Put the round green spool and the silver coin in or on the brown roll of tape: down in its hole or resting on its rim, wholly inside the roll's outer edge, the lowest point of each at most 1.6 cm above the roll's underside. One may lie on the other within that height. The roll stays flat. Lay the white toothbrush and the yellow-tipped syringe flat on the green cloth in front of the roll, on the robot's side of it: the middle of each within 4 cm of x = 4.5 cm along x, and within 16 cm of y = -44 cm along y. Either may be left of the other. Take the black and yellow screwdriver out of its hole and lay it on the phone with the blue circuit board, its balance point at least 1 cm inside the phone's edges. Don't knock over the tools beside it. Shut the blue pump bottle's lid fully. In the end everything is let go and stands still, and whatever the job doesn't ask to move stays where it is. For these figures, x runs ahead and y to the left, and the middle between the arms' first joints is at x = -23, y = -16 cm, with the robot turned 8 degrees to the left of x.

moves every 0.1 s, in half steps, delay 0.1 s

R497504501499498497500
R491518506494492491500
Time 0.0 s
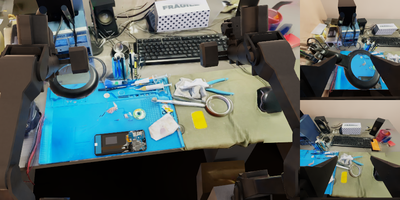C553 R552643408483567573598502520086 L439638389489566574599500514087

R481536511488482482500
R473550516484472473500
R463564516482462466500
R458576516479454462500
R451588513476448460500
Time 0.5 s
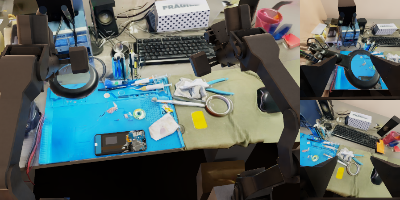C553 R545655411483578560589487543086 L439638389489567574599500514087

R450592507474444459500
R448594502474440459500
R452594497475438462500
R456592490476440465500
R460584485477444470500
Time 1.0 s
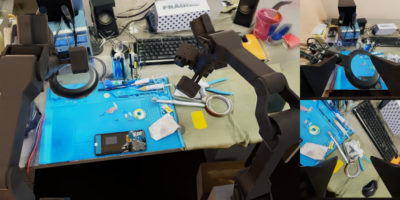C553 R534678411487594532549478584086 L439638389489567574599500514087

R465574484479448474500
R471560486483456479500
R480546487488466485500
R488526492493482493500
R497510498497492498500
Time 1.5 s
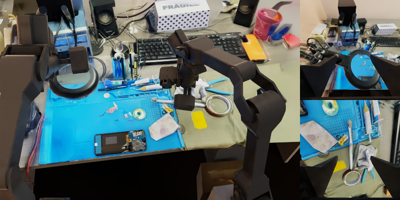C553 R527693407496599514510487599086 L439638389489567574599500514087

hold
hold
hold
hold
R500512500500502500460
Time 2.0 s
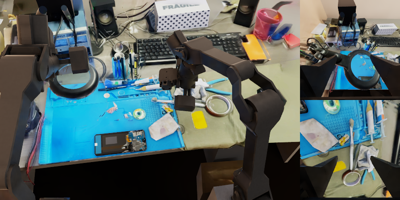C553 R527694407496599513508487599086 L439638389489567574599500514087

R499524502500502500460
R501530503500502500460
R501530503500500500476
R502528504
R502528501
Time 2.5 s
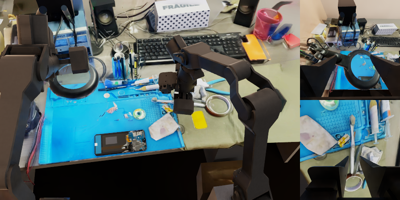C553 R527700408496599513509487599027 L439638389489567574599500514087

R501526503
R502524501
R499520502
R499518502
R499516502
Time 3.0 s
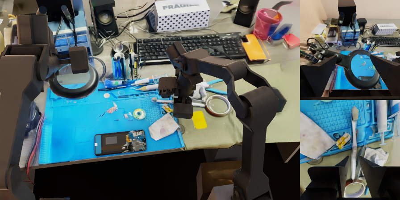C553 R527705408496599513509487599027 L439638389489567574599500514087

R502510501500502500473
R502504501500502500473
R501502498498500499487
R500500500500500500489
R500500500500500500489
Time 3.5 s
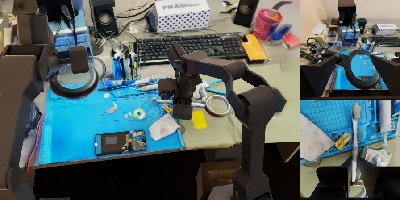C553 R527707408496599513509488599011 L439638389489567574599500514087

R500502500500500500489
R500490500
R501476498
R499468497
R499468497
R502470497
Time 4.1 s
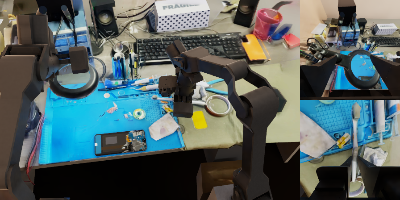C553 R527703408496599513509488599011 L439638389489567574599500514087

R501468498
R501468498
R501474498
R500488500
hold
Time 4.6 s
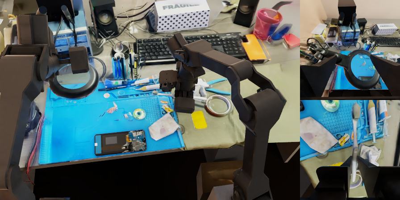C553 R527696407496599513509488599011 L439638389489567574599500514087

hold
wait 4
R509498494
R535496480499498497490
R567494458501494496490
R591496436499492494490
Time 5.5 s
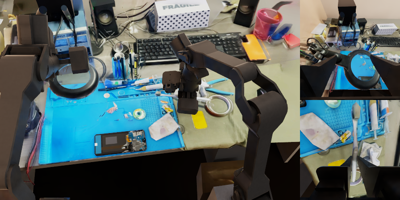C553 R532695404497599513509487599011 L439638389489567574599500514087

R602502419500490493490
R600510408500490493490
R589520403500490493490
R572526411499490494490
R552526429498492496490
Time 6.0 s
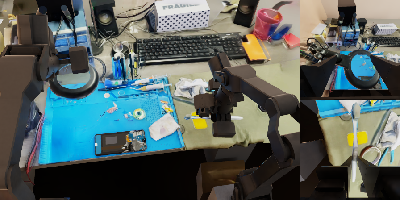C553 R555697383501599513500487599011 L439638389489567574599500514087

R530516455
R511506481
R502500497
hold
hold
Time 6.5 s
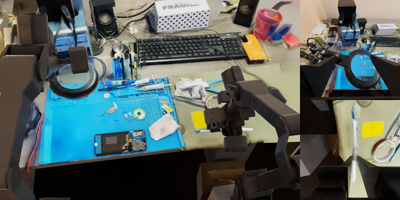C553 R561699376501599512497488599011 L439638389489567574599500514087

hold
R500512500
R500524500
R501530498
R501522498
R499520497
R499518497
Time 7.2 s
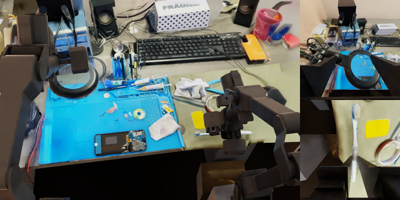C553 R561704376501599512497488599011 L439638389489567574599500514087

R500518500
R500510500501500498515
R501506498500500500515
R501502498500500500514
hold
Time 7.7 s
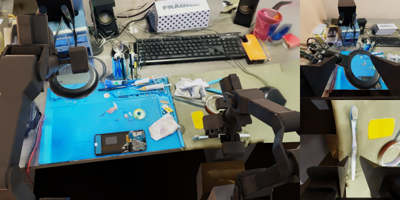C553 R561707375501599513497487599028 L439638389489567574599500514087

R499488497
R499476497
R499470497
R499472497
R499470497
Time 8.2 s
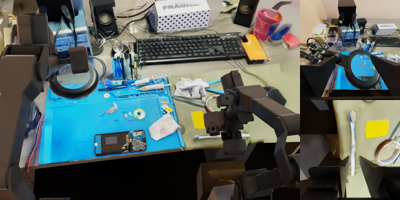C553 R561702375501599513497487599025 L439638389489567574599500514087

R499470497
R499472497
R501486498
R500496500
hold
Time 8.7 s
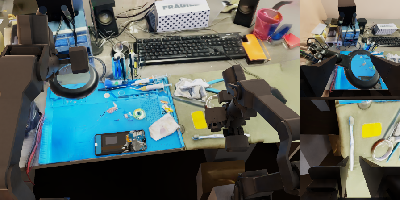C553 R561697375501599513497487599025 L439638389489567574599500514087

hold
R493496514503498499500
R471490550511494502500
R438482596518490505500
R401478634527488511500
R369478650532486514500
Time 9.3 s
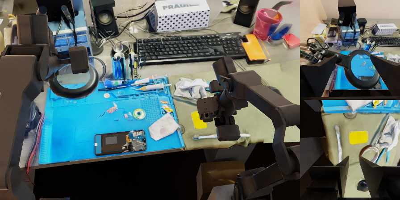C553 R552695388498598521492479597025 L439638389489567574599500514087

R340484646531486518500
R326492627528484519500
R331498602526486519500
R358502569519488518500
R410504538511492512500
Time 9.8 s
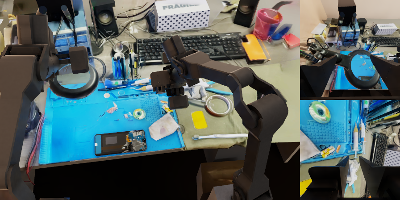C553 R517694417482589542486456589025 L439638389489567574599500514087

R463502516504498505500
R493500503
hold
hold
hold
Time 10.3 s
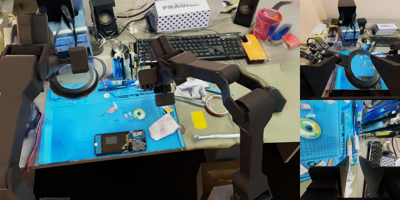C553 R506695421476586545486451586025 L439638389489567574599500514087

hold
R499512504485498497500
R497522508472498496500
R498524511466498494500
R499526509464498493500
R497524508467498495500
R498524506473498497500
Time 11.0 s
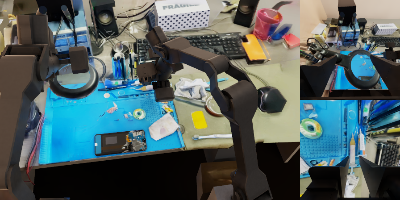C553 R506700424480595522484474595025 L439638389489567574599500514087

R497522505487500498500
R497518505
R496516502
R496516502
R499510502500500500474
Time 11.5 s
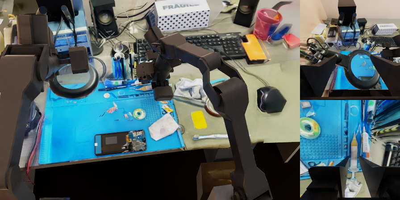C553 R505704425481597514483483597025 L439638389489567574599500514087

R501506503500500500474
R502502501500500500486
R500500500500500500486
R500500500500500500486
hold
R501488498
R504478498
R504468498
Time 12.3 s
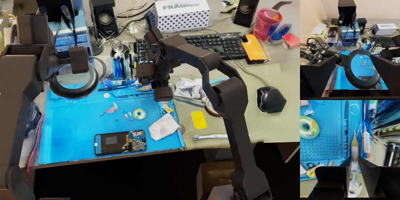C553 R505704425482597513483483597014 L439638389489567574599500514087

R504466498
R502468497
R504468498
R504468498
R501476498
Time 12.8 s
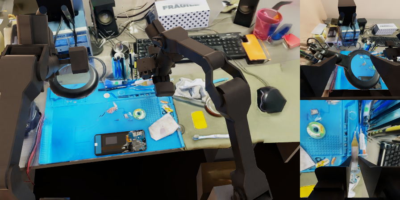C553 R506697424482597514483483597014 L439638389489567574599500514087

R500488500
hold
hold
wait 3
R507498500
R530498498
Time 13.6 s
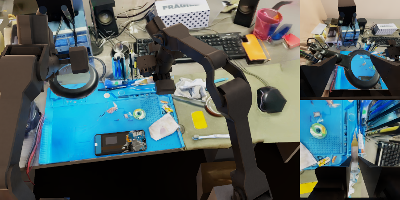C553 R506695424482597514483483597014 L439638389489567574599500514087

R562496493498502499490
R592494489499504497490
R611494478
R624494465499504497490
R631500448497504498490
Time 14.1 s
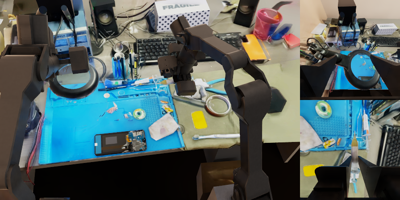C553 R526693421483598514485484598014 L439638389489567574599500514087

R631504436499506497490
R625510425
R613516414500504500490
R596522410500504500490
R580524412500506500490
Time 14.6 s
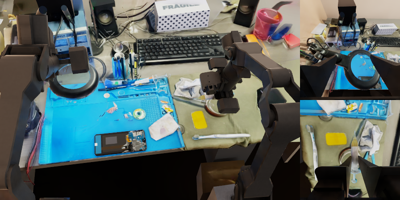C553 R557694403483598514489484598014 L439638389489567574599500514087

R562524418
R545524429500504500490
R530518448
R517512468
R506504487
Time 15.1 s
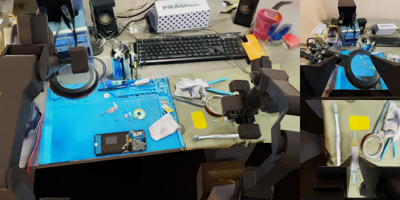C553 R569699386483598514493484599014 L439638389489567574599500514087

hold
hold
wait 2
R500512500
R500524500
R500526500
